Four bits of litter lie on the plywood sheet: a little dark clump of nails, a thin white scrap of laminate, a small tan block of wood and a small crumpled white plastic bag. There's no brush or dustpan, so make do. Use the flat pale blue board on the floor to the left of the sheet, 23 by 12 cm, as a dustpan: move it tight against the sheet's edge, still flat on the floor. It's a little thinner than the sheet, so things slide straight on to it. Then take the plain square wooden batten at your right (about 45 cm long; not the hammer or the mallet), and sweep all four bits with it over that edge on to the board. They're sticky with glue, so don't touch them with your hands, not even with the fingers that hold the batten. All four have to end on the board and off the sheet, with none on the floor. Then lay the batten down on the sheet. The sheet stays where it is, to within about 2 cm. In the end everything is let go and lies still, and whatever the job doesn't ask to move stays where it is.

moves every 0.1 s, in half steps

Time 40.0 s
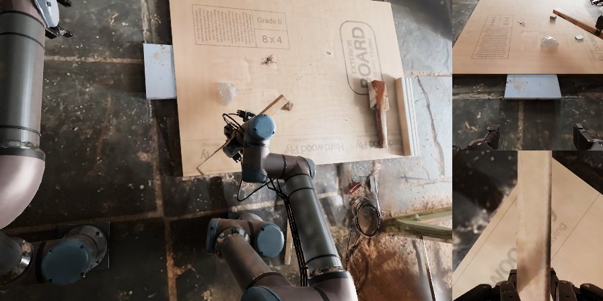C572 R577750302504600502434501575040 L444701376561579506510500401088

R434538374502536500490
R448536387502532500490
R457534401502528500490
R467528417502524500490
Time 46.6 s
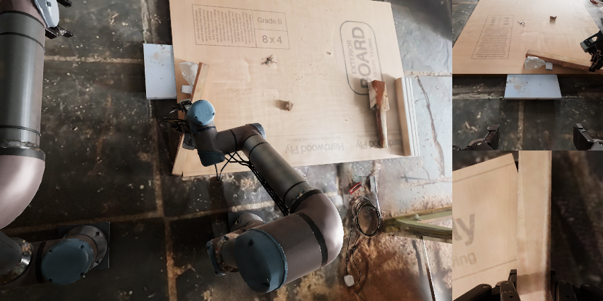C572 R536768315500600500402500519040 L444701376561579506510500401088

R471500509500472500490
R473500509500472500490
R473500509500470500490
R475500506498470500490
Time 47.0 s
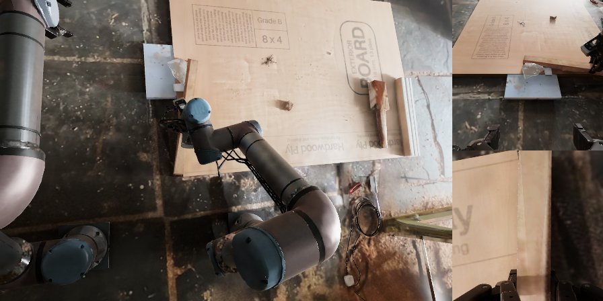C572 R533768316500600500400500507040 L444701376561579506510500401088

R475502506498470500490
R475502506498470500490
R475502506498470500490
R480502503500476500490
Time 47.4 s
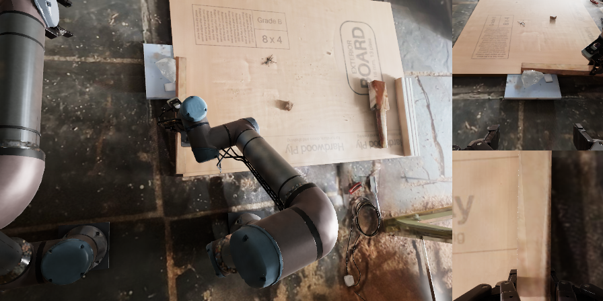C572 R530768317500600500400500495040 L444701376561579506510500401088

R486502501500484500490
R492492502500492500490
R499482502
R503472503500514500490
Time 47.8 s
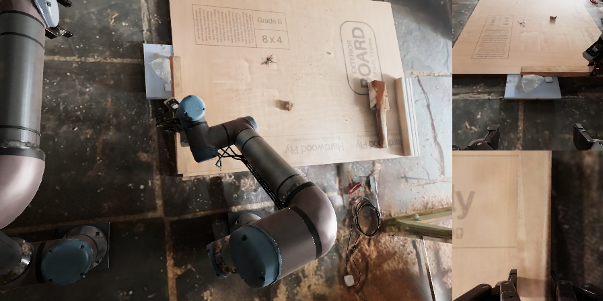C572 R529768317500600500401500490040 L444701376561579506510500401088

R507464502500526500490
R509462502500540500490
R509462502500550500490
R509462502500554500490
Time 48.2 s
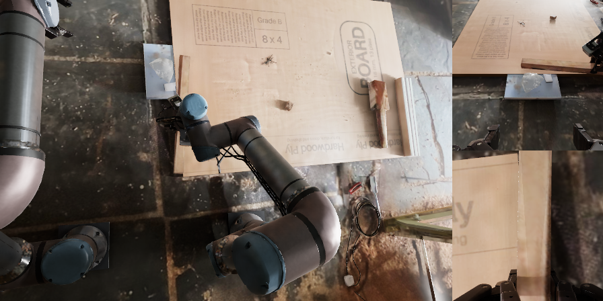C572 R530764317500600500400500504040 L444701376561579506510500401088

R509462504500558500490
R509462504500558500490
R509462504500556500490
R507472502500542500490
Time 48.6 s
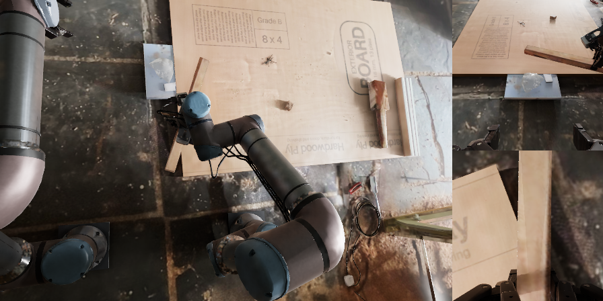C572 R531759317500600499404500528040 L444701376561579506510500401088

R504480501500528500490
R500488502500516500490
R500494502500508502490
R499496502
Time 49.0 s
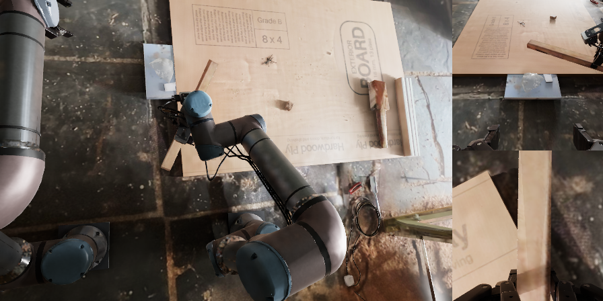C572 R531758317500600499407500536040 L444701376561579506510500401088

hold
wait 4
R510498508500506500490
R536498530500524500490
R575498562500550498490
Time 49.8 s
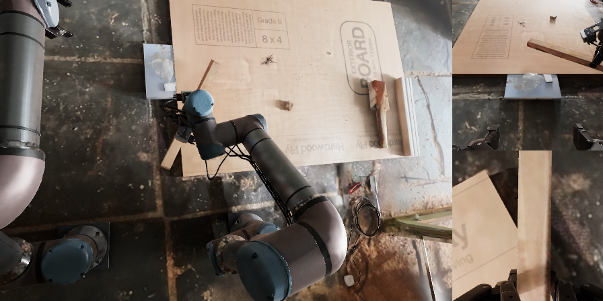C572 R533757319499600500408500540040 L444701376561579506510500401088

R624498595500578498490
R674498622500606498490
R723500635498628500490
R685500607500604500490
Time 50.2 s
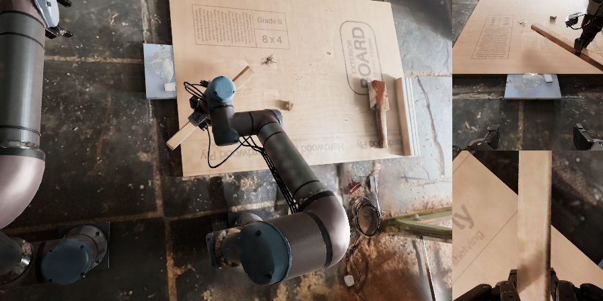C572 R551757332500600500431500572040 L444701376561579506510500401088

R711500603500612500490
R727500592500618500490
R750500585500626500490
R699500562498600500490
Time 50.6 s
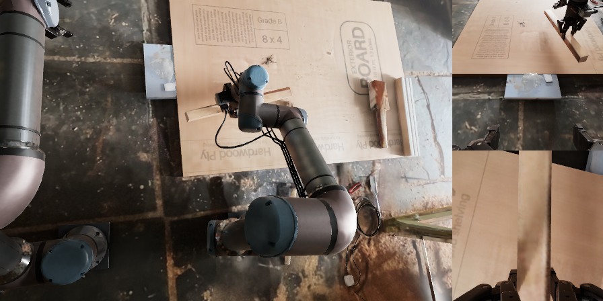C572 R577757344500600500473500596040 L444701376561579506510500401088

R693500549498594500490
R669500535498582500490
R640502525498566500490
R598502515500546500490
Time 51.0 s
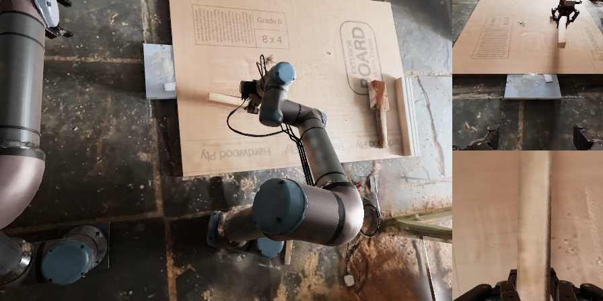C572 R598756348499600500508500600040 L444701376561579506510500401088

R560502508500528500490
R532502504500514500490
R515502502500508500490
R507502502
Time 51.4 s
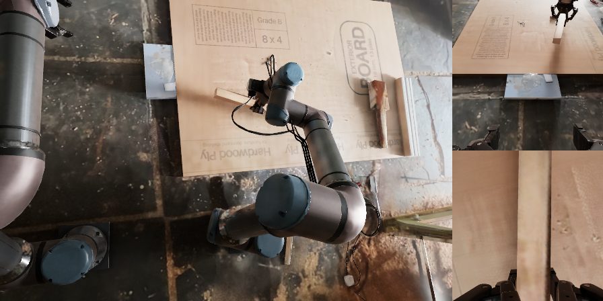C572 R604757349499600500517500599040 L444701376561579506510500401088

R504502501
R502502501
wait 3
R500514502
R500524502
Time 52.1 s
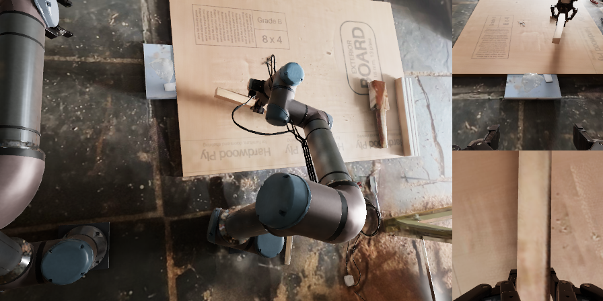C572 R604757349499600500518500598040 L444701376561579506510500401088

R500536500
R500544498
R499548496
R499548496
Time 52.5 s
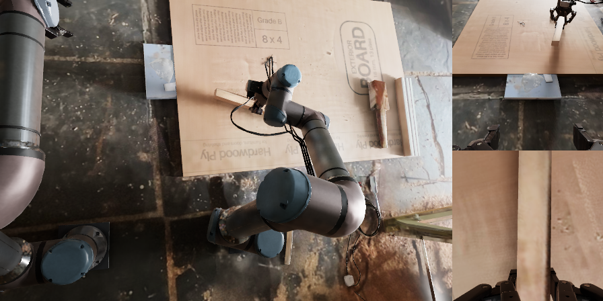C572 R604762350499600500518500598040 L444701376561579506510500401088

R499544496
R500540498
R499534496500496502490
R501528494500494502490
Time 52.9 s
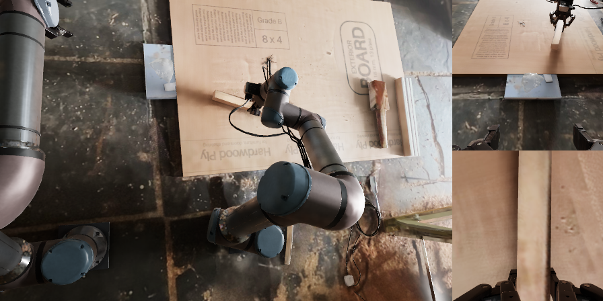C572 R604766349499600500517500598040 L444701376561579506510500401088

R501520485499482502490
R503514479499470502490
R503508472499462502490
R507506469500456500490
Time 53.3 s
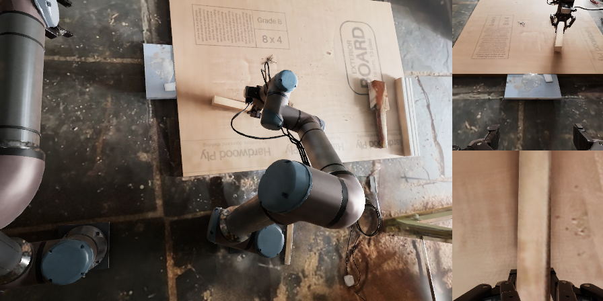C572 R604768347498600500507500600040 L444701376561579506510500401088

R509500469500452500490
R511500470500452500490
R512498472500450500490
R514498474500450500490
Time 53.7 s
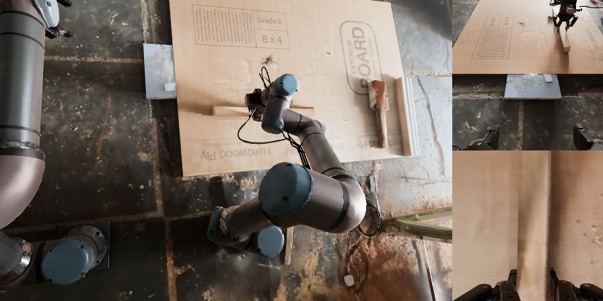C572 R606769344498600499487500599040 L444701376561579506510500401088

R514498474500450500490
R517498475500450500490
R517498477500450500490
R518498479500450500490
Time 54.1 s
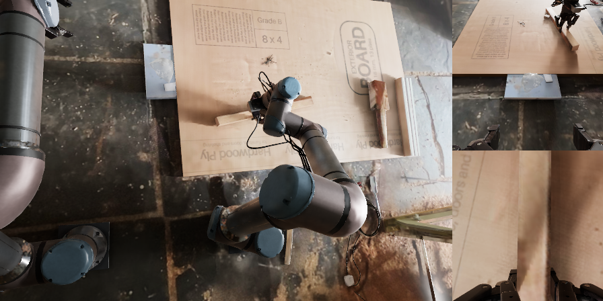C572 R608769342498600499467500594040 L444701376561579506510500401088

R518498481500450500490
R518498483500450500490
R519500485498450500490
R519500487498450500490
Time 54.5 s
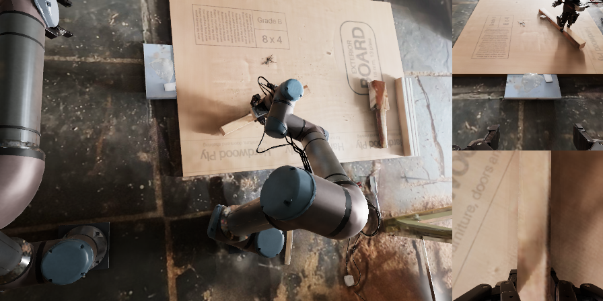C572 R610769340498600499448500585040 L444701376561579506510500401088

R518500489498450500490
R517498492500450500490
R515498494500450500490
R516498496500450500490
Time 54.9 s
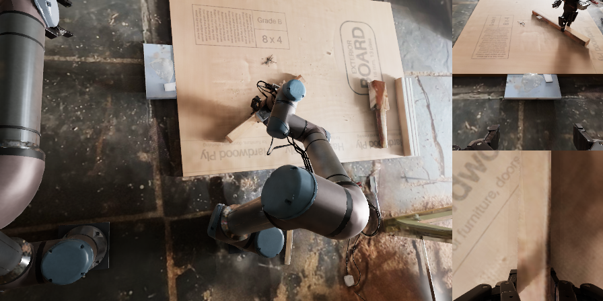C572 R612769339498600498431500573040 L444701376561579506510500401088

R514498499500450500490
R513498501498450500490
R511498503498450500490
R510498506498452500490
